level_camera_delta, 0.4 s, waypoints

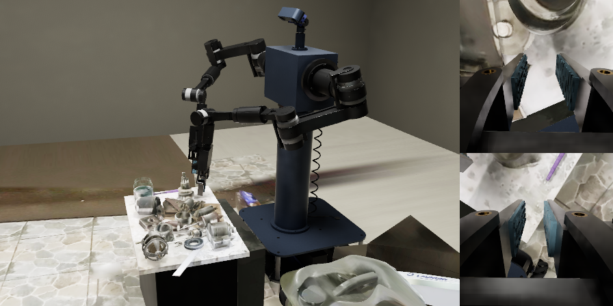R -157 808 1973, -9 95 -28, -74 12 66, 18. L -125 846 1836, -13 99 2, 17 1 99, 30. Camera 894, 0 34 94, 100 0 0

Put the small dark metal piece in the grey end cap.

R517491511497485510501 L501519501500501500502
